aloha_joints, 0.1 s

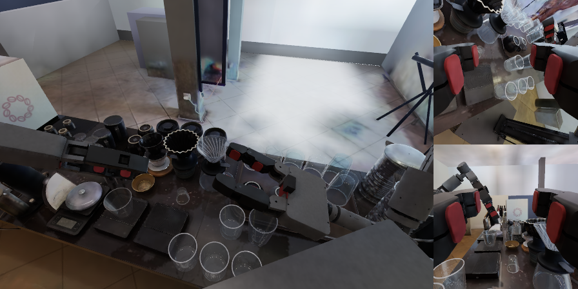R joints -39 38 117 103 61 95 147, 488 -161 277, 57 77 28, 81 -59 -4, 106. L joints -144 -85 102 -79 -73 103 -8, 573 84 251, -3 -84 -55, -59 -43 69, 106. Torso joints 577. Base. Head -18 42. Camera 133 -18 702, 70 -23 -67, -31 -95 0
[-2.505, -1.475, 1.772, -1.376, -1.282, 1.800, -0.135, 1.00, -0.677, 0.655, 2.046, 1.797, 1.064, 1.659, 2.564, 1.00, 0.577, 0.000, 0.000, 0.000, -0.313, 0.732]

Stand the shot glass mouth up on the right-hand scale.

[-2.489, -1.531, 1.955, -1.611, -1.116, 1.789, -0.166, 1.00, -0.675, 0.655, 2.044, 1.797, 1.059, 1.659, 2.567, 1.00, 0.577, 0.000, 0.000, 0.000, -0.312, 0.730]
